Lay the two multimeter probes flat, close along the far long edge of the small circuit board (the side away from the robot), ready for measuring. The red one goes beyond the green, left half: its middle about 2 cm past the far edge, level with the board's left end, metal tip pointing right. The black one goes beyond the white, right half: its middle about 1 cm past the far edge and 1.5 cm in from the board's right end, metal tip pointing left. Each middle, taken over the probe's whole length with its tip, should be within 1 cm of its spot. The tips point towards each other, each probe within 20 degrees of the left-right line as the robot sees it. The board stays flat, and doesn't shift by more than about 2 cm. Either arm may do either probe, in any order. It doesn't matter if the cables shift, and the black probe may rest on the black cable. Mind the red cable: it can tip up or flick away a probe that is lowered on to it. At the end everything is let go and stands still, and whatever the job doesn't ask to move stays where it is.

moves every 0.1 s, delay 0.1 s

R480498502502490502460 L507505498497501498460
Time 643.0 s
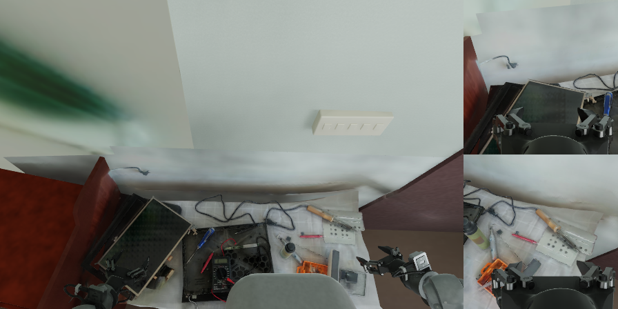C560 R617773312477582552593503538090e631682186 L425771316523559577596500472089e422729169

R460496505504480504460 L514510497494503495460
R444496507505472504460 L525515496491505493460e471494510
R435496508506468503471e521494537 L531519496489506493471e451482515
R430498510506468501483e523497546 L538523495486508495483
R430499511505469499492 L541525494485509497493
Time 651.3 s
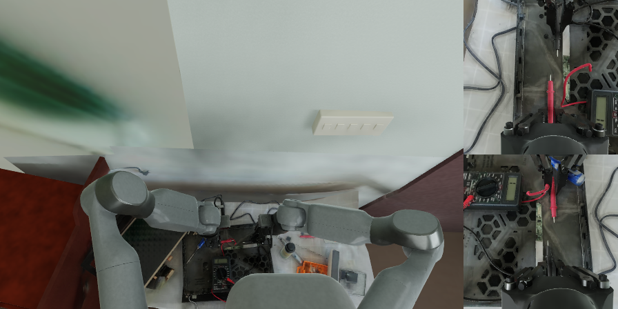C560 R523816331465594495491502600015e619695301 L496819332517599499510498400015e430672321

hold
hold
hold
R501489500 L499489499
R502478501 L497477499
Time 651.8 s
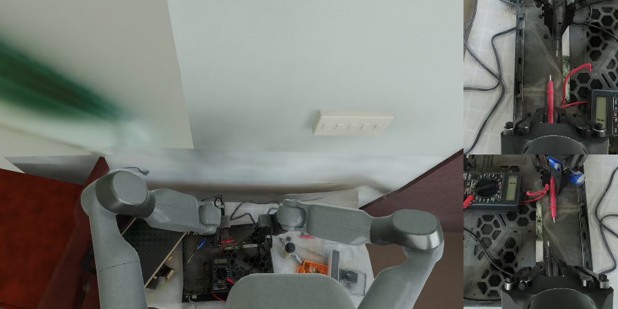C560 R523815331465594495491502600017e619693300 L496818332517599499509498400017e429670320

R511460505500500500513 L485462499500499500513
R520448509500500501513 L475452497500500500513
R523456514501501501509e517466483 L471462496500500500509
R523469514e513471486 L474476495e490468483
R515485506 L485491495e500481492
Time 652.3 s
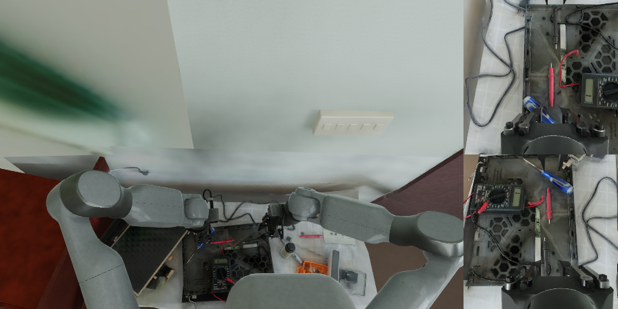C560 R530797333464593494490502599029e625683295 L486800332518598499509498400029e421656314

R506494503 L494497499
R501500498 L500500498
R501500498
hold
hold
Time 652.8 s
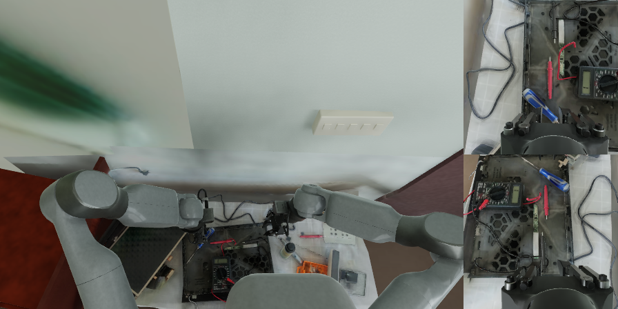C560 R533795334465593495491502600029e626680293 L483799331517598499509498400029e420652312

hold
hold
hold
hold
hold
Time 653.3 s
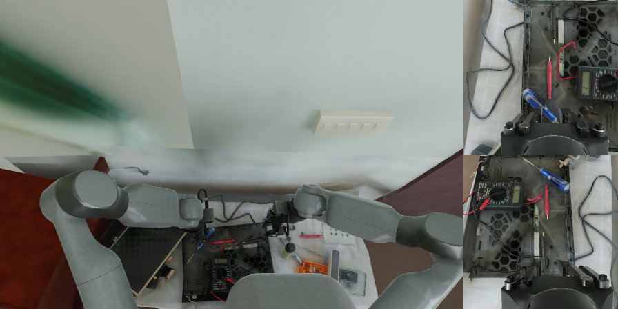C560 R533795334464593495491502600029e626680293 L483799331517598499509497400029e421652312

hold
hold
hold
hold
hold
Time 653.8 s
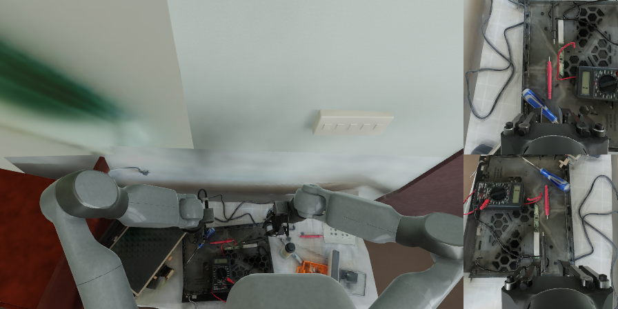C560 R533795334464593495491502600029e626680293 L483799331517598499509497400029e421652312

done
